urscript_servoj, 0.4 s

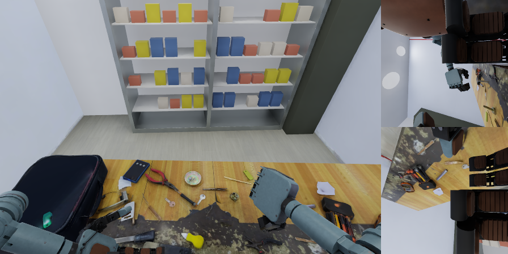R joints 106 -95 53 126 164 80 -45, 355 -269 147, 8 -81 -58, -99 -13 4, 29, tips -72 -76 105, -75 -114 112, -53 -126 111, -14 -81 61, 5 -92 52. L joints -122 -37 -38 123 -84 -61 33, 249 131 190, 22 -76 61, -40 -64 -65, 147, tips -82 47 121, -117 209 88, -92 222 82, -12 82 61, 8 92 53. Torso joints 138. Base. Camera 56 2 666, 79 0 -61, 0 -100 0
servoj([1.8578, -1.6621, 0.9187, 2.1981, 2.8708, 1.3990, -0.7874]) # right
rq_move(203) # right
set_thumb([-0.072, -0.076, 0.105]) # right
set_index([-0.075, -0.114, 0.112]) # right
set_middle([-0.053, -0.126, 0.111]) # right
set_ring([-0.014, -0.081, 0.061]) # right
set_little([0.005, -0.092, 0.052]) # right
servoj([-2.1299, -0.6509, -0.6547, 2.1467, -1.4720, -1.0651, 0.5831]) # left
rq_move(1) # left
set_thumb([-0.082, 0.047, 0.121]) # left
set_index([-0.117, 0.209, 0.088]) # left
set_middle([-0.092, 0.222, 0.082]) # left
set_ring([-0.012, 0.082, 0.061]) # left
set_little([0.008, 0.092, 0.053]) # left
set_torso([0.138])
set_base([0.000, 0.000, 0.0000])

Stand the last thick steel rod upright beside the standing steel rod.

servoj([2.0353, -1.0921, 0.5719, 2.2447, 2.8995, 1.1657, 0.0229]) # right
rq_move(202) # right
servoj([-2.0780, -0.6617, -0.6368, 2.0923, -1.4478, -1.0242, 0.6554]) # left
set_torso([0.162])
set_base([0.000, 0.000, -0.0024])
